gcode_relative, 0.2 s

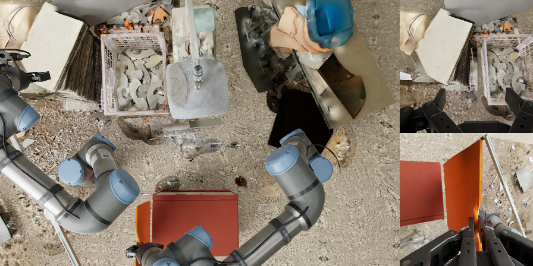R -268 205 689, 1 41 -91, 0 91 41, 9. L 371 613 709, 48 1 -88, 4 -100 1, 88. Camera -10 3 1736, 14 -2 -99, -1 -100 2

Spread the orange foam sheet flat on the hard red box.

T1 G91 G1 X-0.1 Y-5.7 Z-4.8 A0.0 B0.0 C0.0 S0.1
